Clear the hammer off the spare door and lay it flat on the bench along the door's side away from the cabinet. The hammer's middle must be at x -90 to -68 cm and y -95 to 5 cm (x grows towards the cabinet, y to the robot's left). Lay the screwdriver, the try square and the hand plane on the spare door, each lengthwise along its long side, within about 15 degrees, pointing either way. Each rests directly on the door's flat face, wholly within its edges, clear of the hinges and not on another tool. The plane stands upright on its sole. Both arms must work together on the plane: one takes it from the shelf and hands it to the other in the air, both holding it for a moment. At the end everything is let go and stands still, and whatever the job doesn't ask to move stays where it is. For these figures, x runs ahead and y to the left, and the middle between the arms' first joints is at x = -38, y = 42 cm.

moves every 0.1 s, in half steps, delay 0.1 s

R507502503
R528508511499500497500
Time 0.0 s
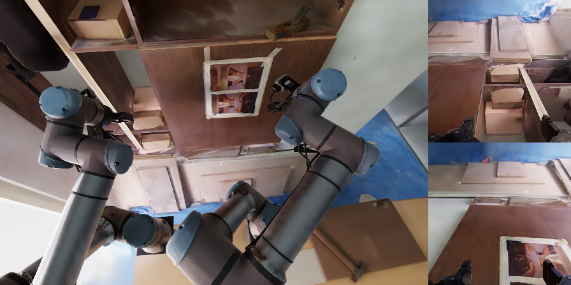C560 R560654380498588548400503491088 L400656371495588547400497494087

R559518524498498495500
R603532540495496491500
R648548549493496486500
R697568556490494483500
R743588556487492479500
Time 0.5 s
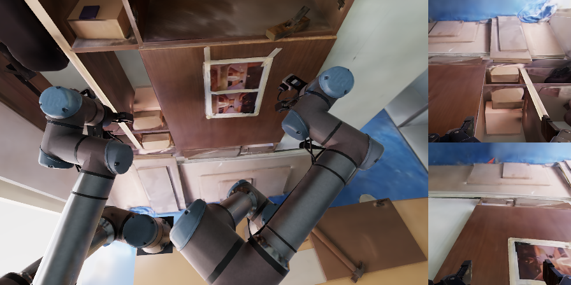C560 R571657385501589546401506489088 L400656371495588547400497494087

R700574540489494485500
R729592531485492483500
R762616514483490482500
R716596506486492486500
R756626485483490482500
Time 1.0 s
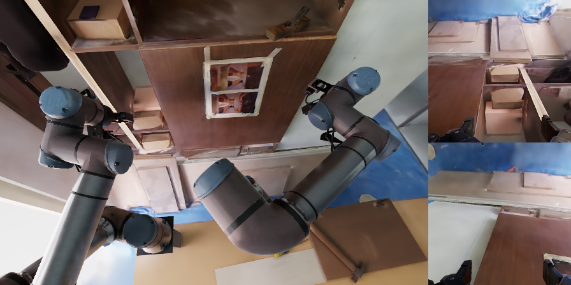C560 R605670391507591540402514485088 L400656371495588547400497494087

R691598483487492488500
R735632458484490487500
R680604461487492490500
R730646429483488489500
R676616440486492492500
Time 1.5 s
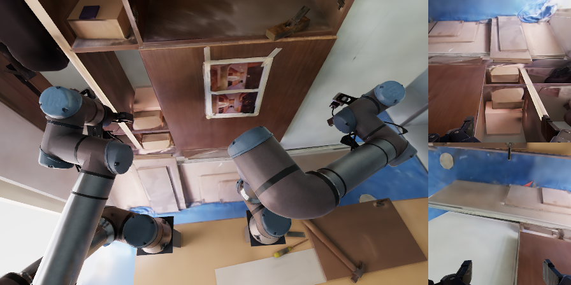C560 R638688388512594533404520479088 L400656371495588547400497494087

R721662402482488491500
R669628418486490492500
R707676373481488492500
R657638395485490494500
R687688347481488494500
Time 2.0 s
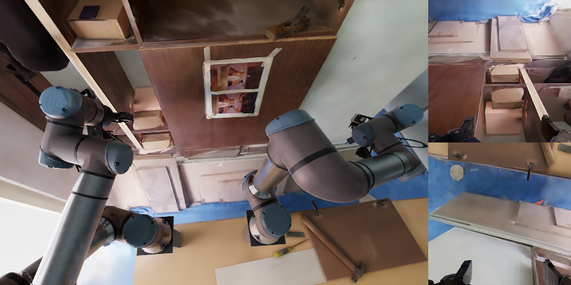C560 R667709375514595526407522472088 L400656371495588547400497494087

R640648378486490497500
R663698327482486497500
R621654361486490498500
R633704310481486499500
R598658350485488500500
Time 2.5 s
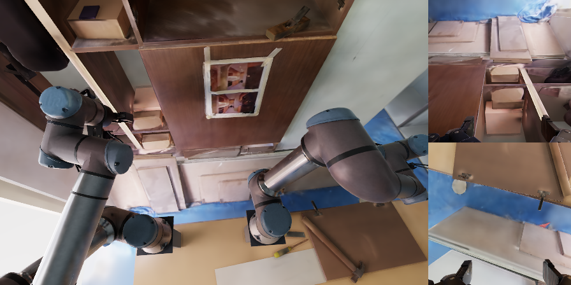C560 R690734354515597519409521464088 L400656371495588547400497494087

R601708299482486501500
R572662344487488501500
R568708296486486503500
R545660341488488504500
R536704299487486505500
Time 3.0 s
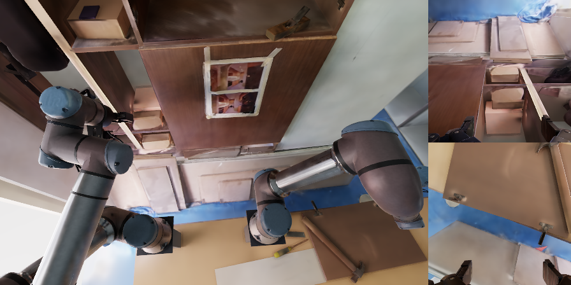C560 R704762328513598512412517456088 L400656371495588547400497494087

R522656345490488504500
R507696307487486505500
R499650353491490505500
R481686319489486506500
R458710301490484509500
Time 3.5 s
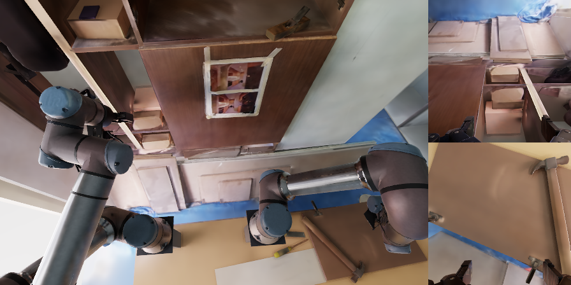C560 R708788302510599507414512450088 L400656371495588547400497494087

R460672337491488507500
R440688329492486510500
R423688335492486510500
R434648371494488509500
R423648376494488509500
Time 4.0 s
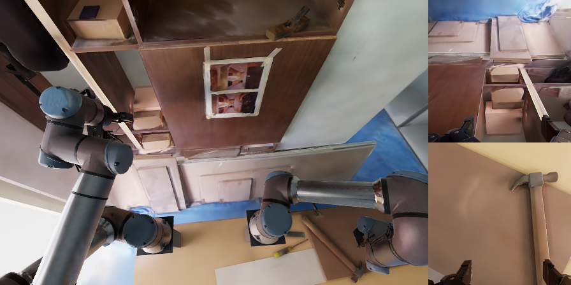C560 R701816276506600503418506443088 L400656371495588547400497494087

R419640387494488509500
R415632396496488509500
R421616412497490507500
R438588434498492506500
R459558457
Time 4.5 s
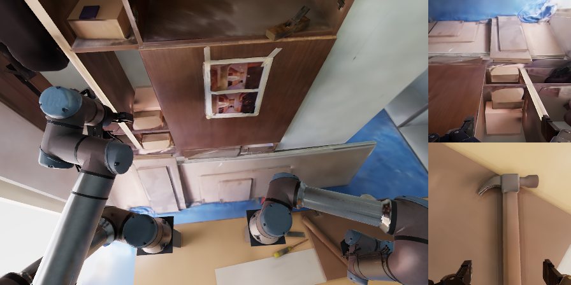C560 R689836259501600500421501438088 L400656371495588547400497494087

R476534475
R486518488
R492510493
R497504497
hold
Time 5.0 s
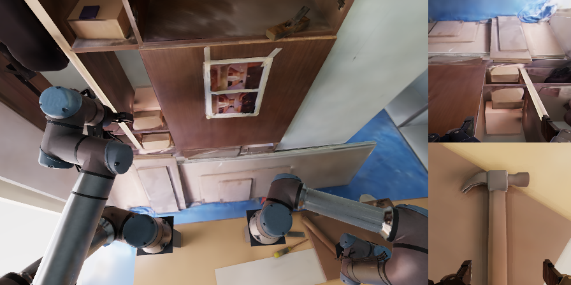C560 R685842255500600500423500437088 L400656371495588547400497494087

hold
hold
R503498503
R501498503
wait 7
R500510506
R497522512
R498532516
R494540521
R493542523
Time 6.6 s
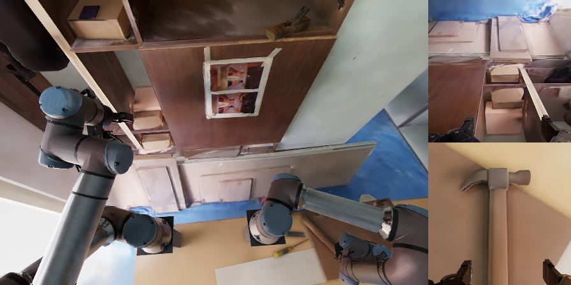C560 R685843256500600500423500437088 L400656371495588547400497494087

R493544523500500500494
R493546523500498500494
R494548521500498500494
R494548521
R494550521
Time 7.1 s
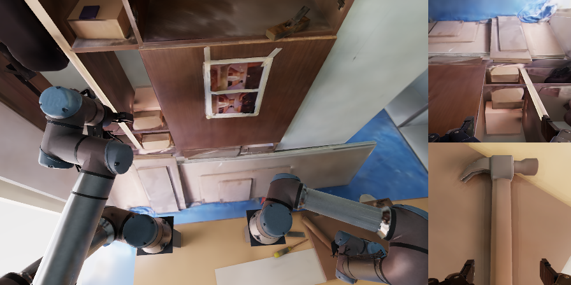C560 R684850260500600500423500436082 L400656371495588547400497494087

R494550521
R494550521
R495542517
R497542514
R496544509
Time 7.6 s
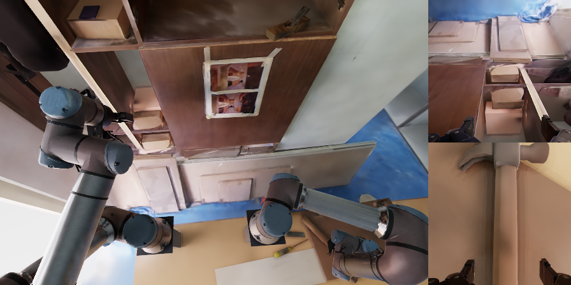C560 R683856263500600500423500436081 L400656371495588547400497494087

R498548506
R497550503
R497552503
R497538503500500500469
R497526501500500500469
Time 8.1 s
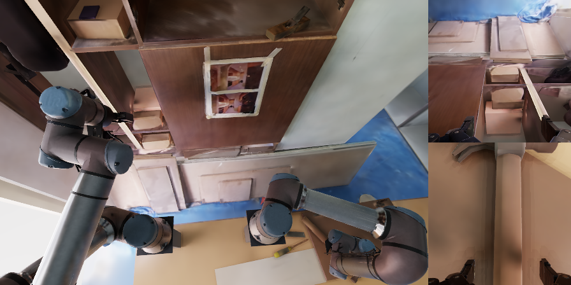C560 R683863263500600500423500436081 L400656371495588547400497494087

R499514502500500500460
R499508502500500500460
R499506502499500502460
R497504501499500502460
R497504501501500503460
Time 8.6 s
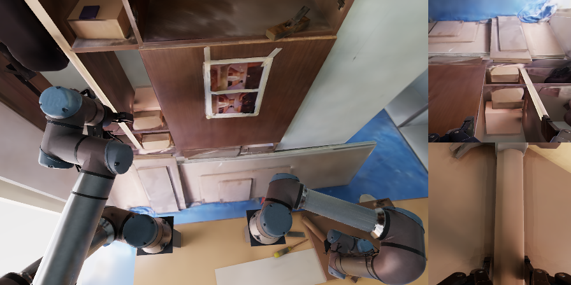C560 R683865263500600500423500436042 L400656371495588547400497494087

R497504501502500501460
R496500500502500501462
R496500500502500501462
R496500500502500501462
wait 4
R497474501
R497450501
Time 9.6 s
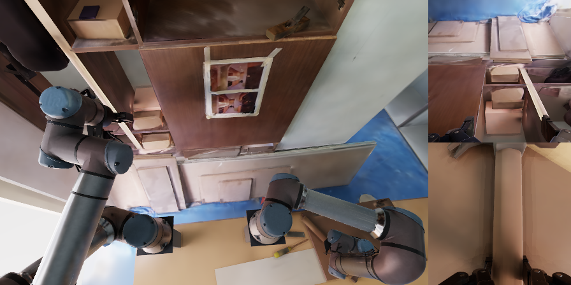C560 R683865264500600500423500436038 L400656371495588547400497494087

R507416483500496500490
R520388467498490499490
R530382441498482499490
R541380420498476499490
R544394414500474500490
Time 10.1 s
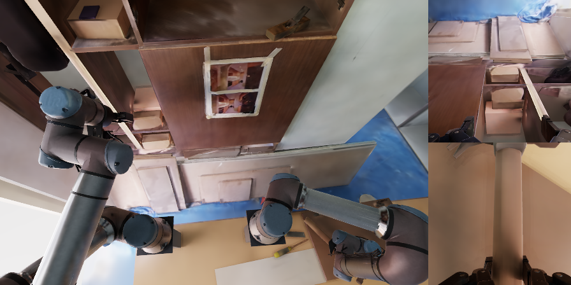C560 R684853261499600500426500433038 L400656371495588547400497494087

R544406414500474500490
R533432436501482498490
R523454453501488498490
R515474474501494498490
R509484484
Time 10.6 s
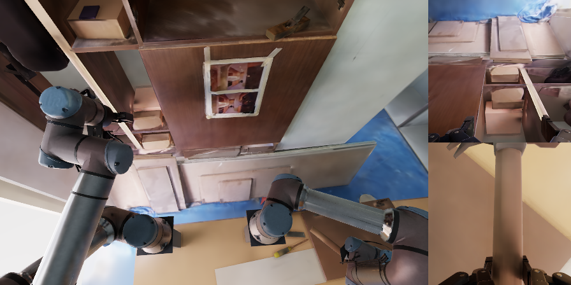C560 R689841251499600500434500425038 L400656371495588547400497494087

R506490490
R505494493
R504494495
R503496497
hold
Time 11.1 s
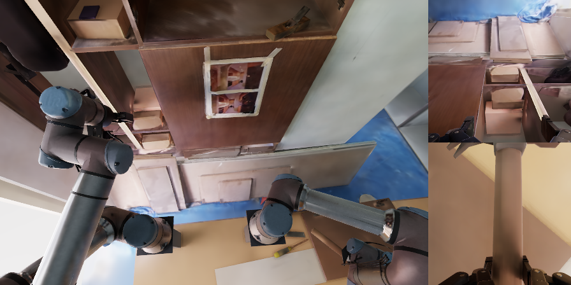C560 R690840249500600500434500424038 L400656371495588547400497494087

hold
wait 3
R502504496500498500490
R513512484500490500490
R527524466500480500490
R541538441500470500490
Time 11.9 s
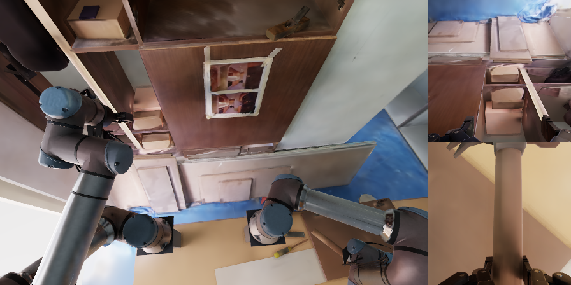C560 R691840248500600500435500424038 L400656371495588547400497494087

R557550418499458502490
R570560397499448502490
R578568376499438502490
R580572362500432500490
R579574353500428500490
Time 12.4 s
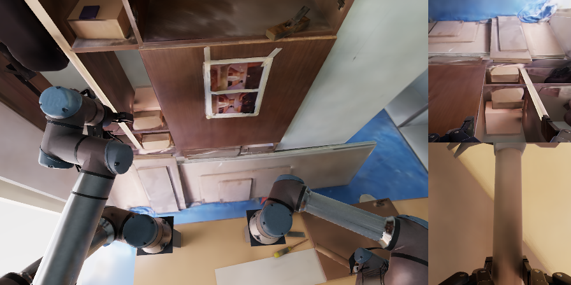C560 R701847235500600500454500411038 L400656371495588547400497494087

R574574349500426500490
R567570350500426500490
R557566355500428500490
R548558366500434500490
R537550383500442500490
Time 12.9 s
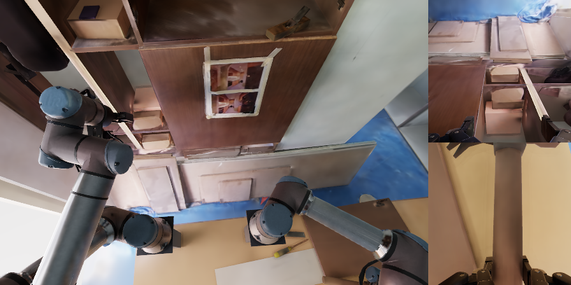C560 R712857213500600500490500400038 L400656371495588547400497494087

R527540403501452503490
R518530430501464503490
R510522454501476503490
R503514476500486500490
R498510488500494500490
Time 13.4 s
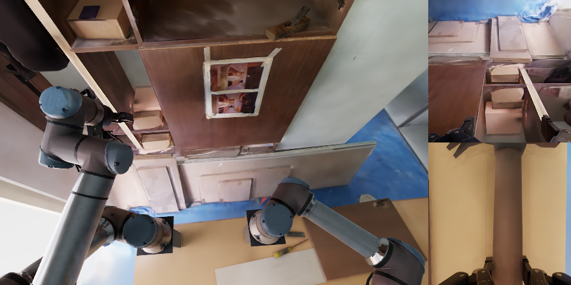C560 R717862199500600500513500401038 L400656371495588547400497494087

R498508495
R496506498
R498504499
R497504501
hold
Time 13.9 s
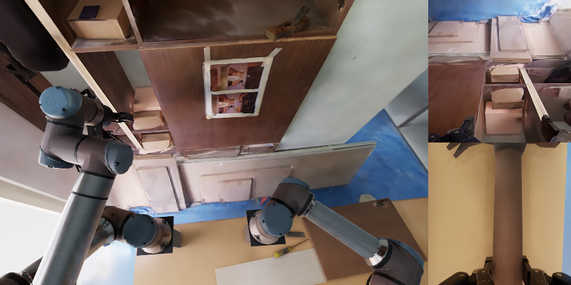C560 R717863198500600500515500401038 L400656371495588547400497494087

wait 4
R500512500
R500524500
R500526500
R500534500
R500538500
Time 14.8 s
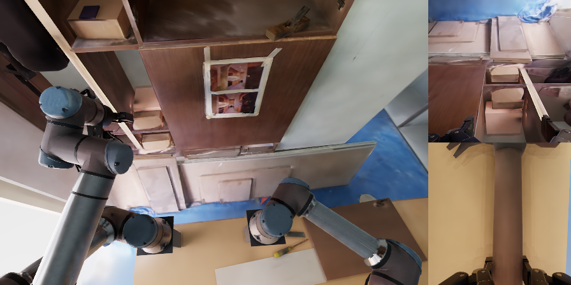C560 R716865199500600500515500401038 L400656371495588547400497494087

R500534500
R501526498500498500524
R501516498500498500524
R501508498500498500524
R500504500500500500524
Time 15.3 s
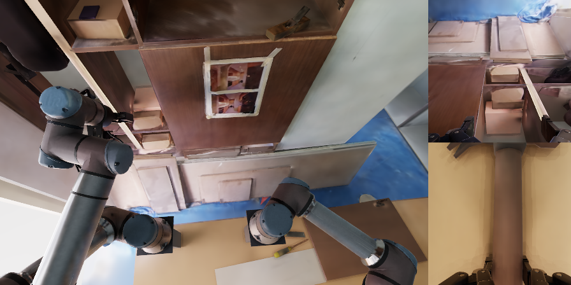C560 R716869198500600500516500401041 L400656371495588547400497494087

R497504501502500501518
hold
hold
hold
hold
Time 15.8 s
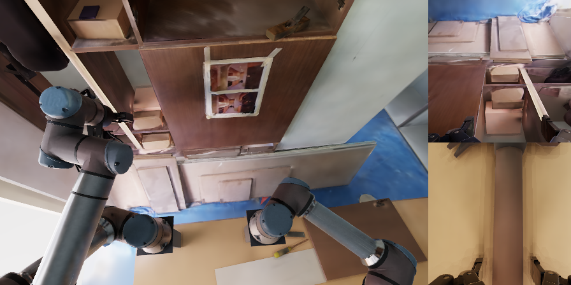C560 R716870198500600500516500401062 L400656371495588547400497494087

hold
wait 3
R500472500498500499509
R499442502498500499509
R478408513497500501515
R459380522497498501515
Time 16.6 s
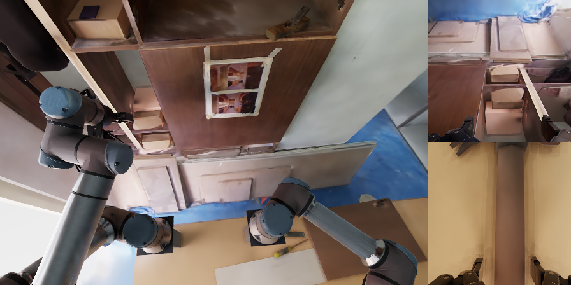C560 R716868199500600501516501401066 L400656371495588547400497494087

R431374537498498504508
R411372550498496504508
R395374557498496506505
R387376560498496506500
R382378562498496506505
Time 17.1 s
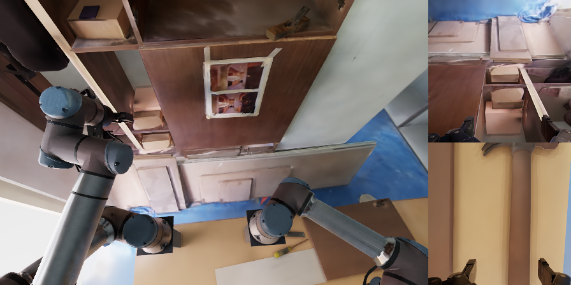C560 R704849206498600500517500402079 L400656371495588547400497494087

R381378564498496506505
R379380563498496504505
R381380564498496504500
R392392558498496504505
R403402553
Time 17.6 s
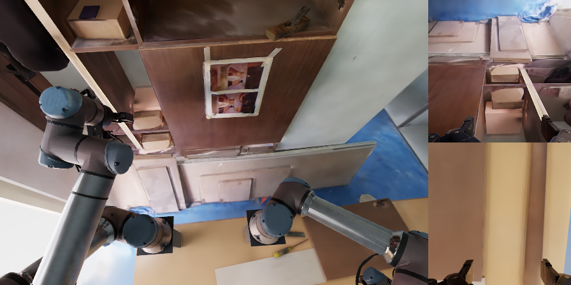C560 R688833214495600499519500402085 L400656371495588547400497494087

R431430537
R454452522
R476472512
R488484504
R495490502
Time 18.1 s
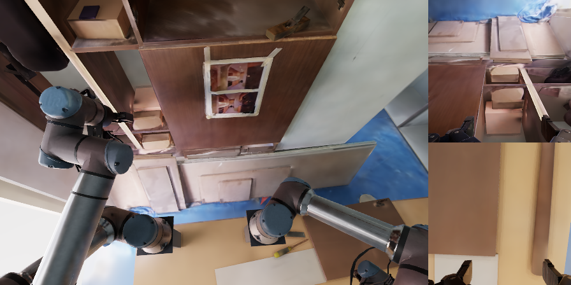C560 R678823220494600499520500402087 L400656371495588547400497494087

R498494499
R500496500
hold
hold
hold
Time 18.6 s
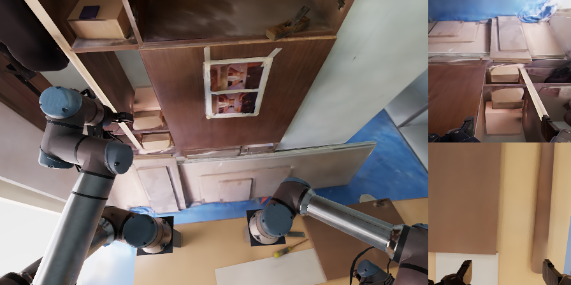C560 R677822220494600499520500402087 L400656371495588547400497494087

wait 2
R495510502
R474532511498498504500
R440564525498496506500
R399600545496494509500
R356628567497492512500
R320646587497490514500
R349616575497492512500
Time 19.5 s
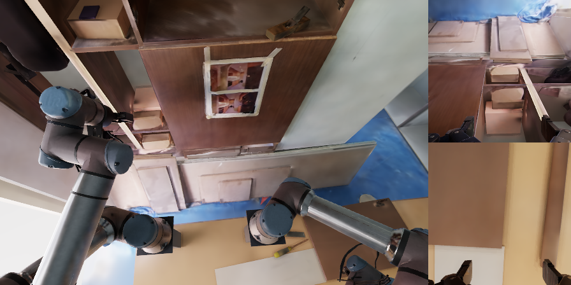C560 R667832224491600497522499403087 L400656371495588547400497494087

R328612588497492512500
R310602602497490514500
R282594621496490516500
R324570599497492512500
R316552607497490514500
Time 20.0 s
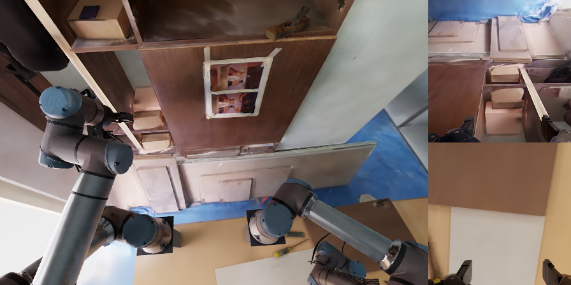C560 R637851240484599494528498404087 L400656371495588547400497494087

R318534607498490514500
R317518611498490514500
R327504607498490514500
R352494593499492513500
R388490569499494508500
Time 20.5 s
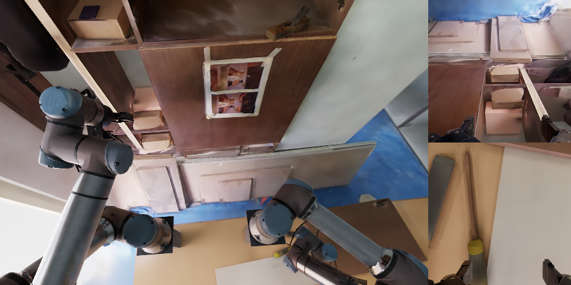C560 R614855254479597492532499405087 L400656371495588547400497494087

R427492546500496506500
R456494528
R476496516
R485498509
R491500505
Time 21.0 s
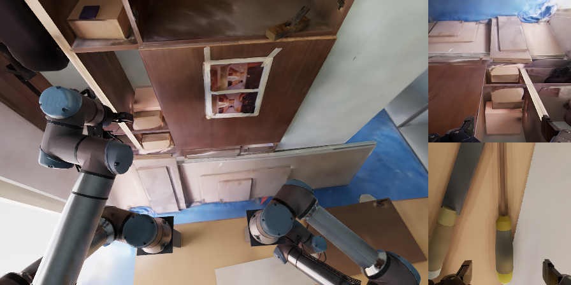C560 R603854260476597491534499406087 L400656371495588547400497494087

R494500504
R497500503
hold
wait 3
R500512500500498500491
R501524498501496498491
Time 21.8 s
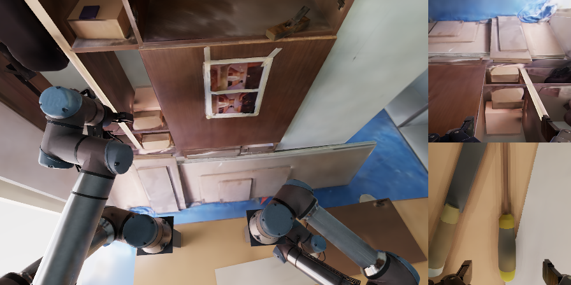C560 R602854261475597491534500406087 L400656371495588547400497494087

R501536498501494498491
R502544496501494498490
R502548496501494498500
R502540496
R502540496500496500493
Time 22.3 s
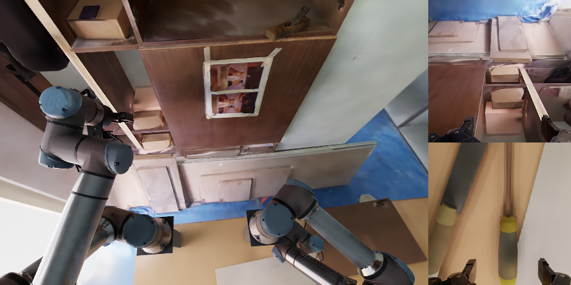C560 R602859261476597491537500407078 L400656371495588547400497494087

R502542496500498500494
R503544497500498500495
R502548496500500500495
R501548498
R501540498
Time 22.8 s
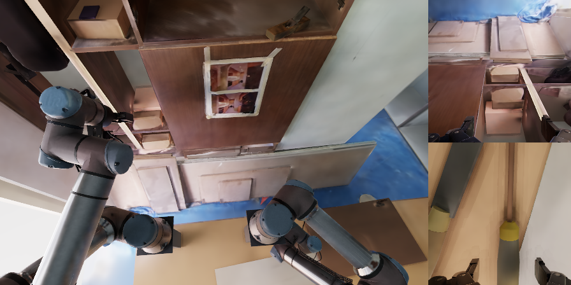C560 R602865261476597491538501407072 L400656371495588547400497494087

R501526498498500499472
R503514499498500499472
R503506499498500499460
R503502497500500500460
R503502499500500500460
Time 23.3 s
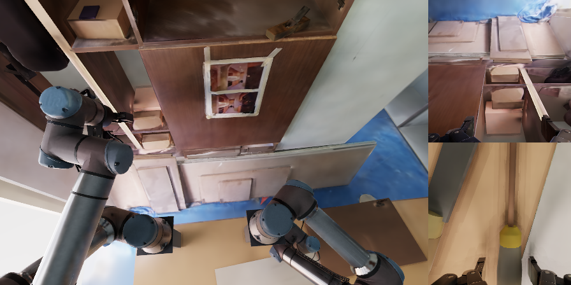C560 R602869261476597491538500407044 L400656371495588547400497494087

R503500499500500500460
R503500497500500500467
R503500497500500500468
R503500499500500500468
hold
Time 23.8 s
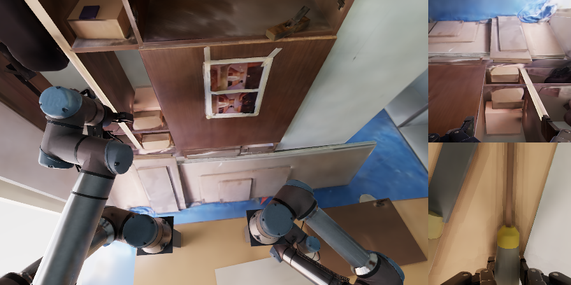C560 R602869261476597491538501407032 L400656371495588547400497494087

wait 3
R493492497
R484484496
R484458496
R486436497
R506408500
R529386499
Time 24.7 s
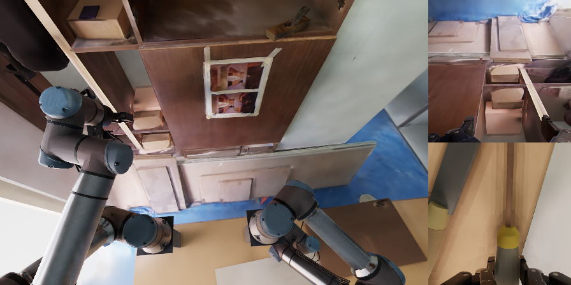C560 R600865261476597491538501407032 L400656371495588547400497494087

R561382505499502497490
R586384511499504497490
R606390515
R618394518500506500490
R612404517
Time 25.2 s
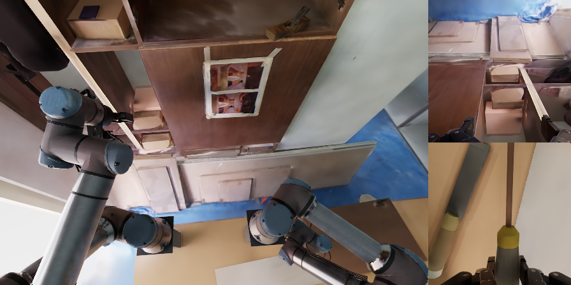C560 R609849261476597491537500407032 L400656371495588547400497494087

R604414516
R575438513
R551458508
R529476503
R516488502
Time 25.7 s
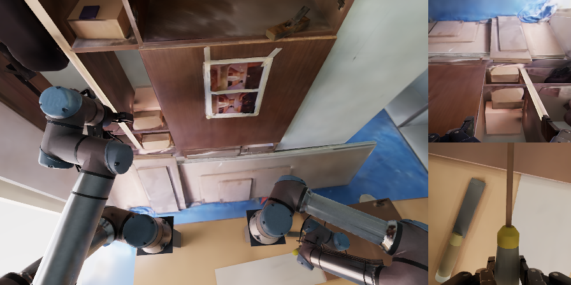C560 R622837263475597491535500406032 L400656371495588547400497494087

R509494499
R506496500
R504498500
hold
hold
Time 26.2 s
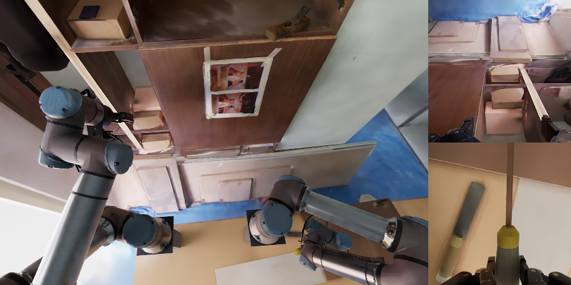C560 R624836263476597491535500406032 L400656371495588547400497494087

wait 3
R505506498
R525520497500504500490
R554540494
R592562492500508500490
R630578493501510498490
R668590495501514498490
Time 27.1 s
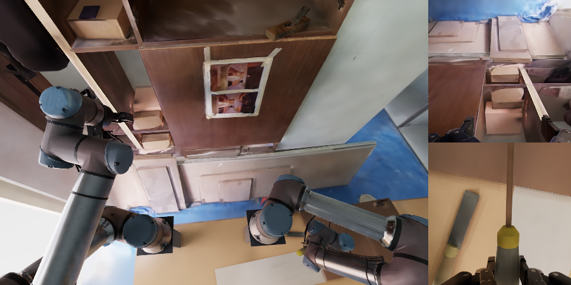C560 R630840262476597491533500406032 L400656371495588547400497494087

R698592501500516500490
R722588511500518500490
R737576523500518500490
R740560535501518503490
R733544547501518503490
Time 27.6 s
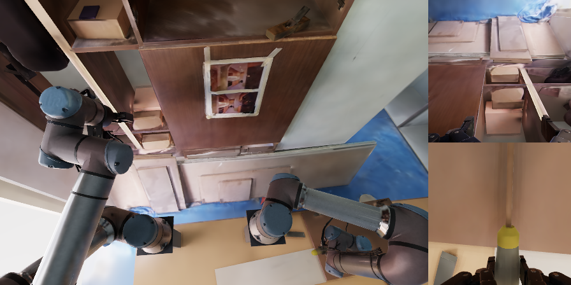C560 R660853262476597493525500403032 L400656371495588547400497494087

R718528554501516503490
R690514558499514502490
R657504555499512502490
R614500544499508502490
R572498531
